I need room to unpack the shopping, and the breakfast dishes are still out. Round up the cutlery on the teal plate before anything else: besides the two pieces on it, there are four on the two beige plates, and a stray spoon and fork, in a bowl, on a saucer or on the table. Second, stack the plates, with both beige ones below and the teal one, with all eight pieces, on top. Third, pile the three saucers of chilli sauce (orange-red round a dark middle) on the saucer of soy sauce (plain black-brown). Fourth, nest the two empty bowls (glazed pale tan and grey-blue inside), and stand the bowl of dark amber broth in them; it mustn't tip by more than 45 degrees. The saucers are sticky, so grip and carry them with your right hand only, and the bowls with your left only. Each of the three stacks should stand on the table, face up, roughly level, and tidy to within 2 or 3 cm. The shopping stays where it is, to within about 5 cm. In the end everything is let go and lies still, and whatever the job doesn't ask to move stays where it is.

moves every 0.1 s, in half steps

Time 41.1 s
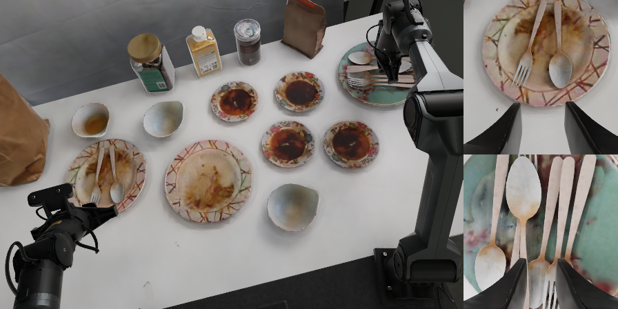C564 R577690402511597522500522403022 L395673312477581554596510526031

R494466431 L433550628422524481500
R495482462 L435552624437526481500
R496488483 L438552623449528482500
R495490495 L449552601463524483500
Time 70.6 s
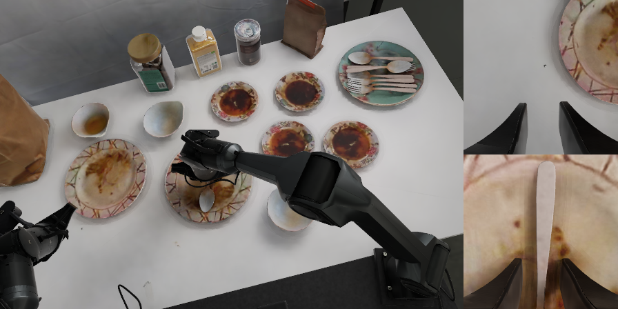C564 R458707335492599511599509493029 L382670293467589532562495578022

hold
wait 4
R500500500500500500470
R500500500500500500470
R500500500500500500485
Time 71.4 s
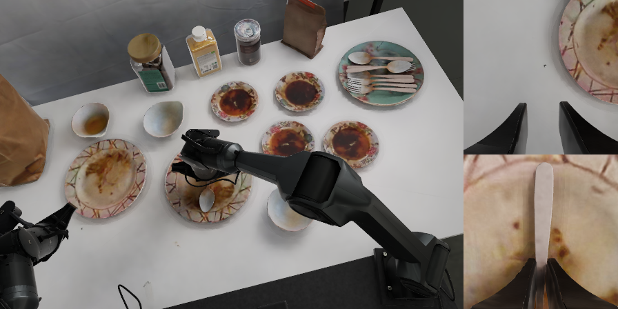C564 R458707335492599511599509493008 L382670293467589532562495578022

R500500500500500500493
R500500500500500500493
R500500500500500500493
R502488500
R502476500
R520450511500504500493
R536426521501508502493
R578418545501522502493
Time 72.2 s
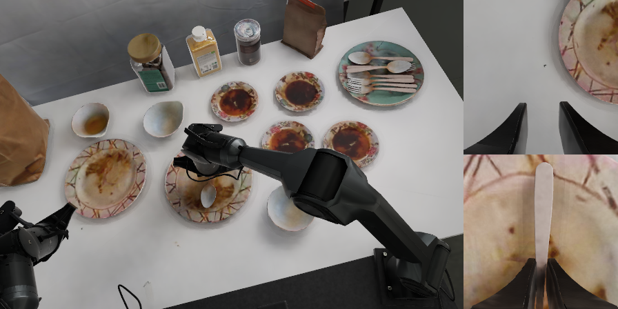C564 R461701338491599512599510490008 L382670293467589532562495578022

R612428564500532500493
R644450579499544498493
R658464587497550495493
R662474588497554495493
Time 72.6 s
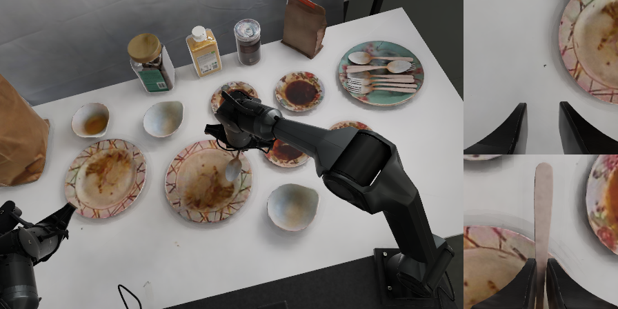C564 R480694350495599513595509470008 L382670293467589532562495578022

R660476587499554498493
R659480585500556500493
R659482585500558500493
R657484585502560500493
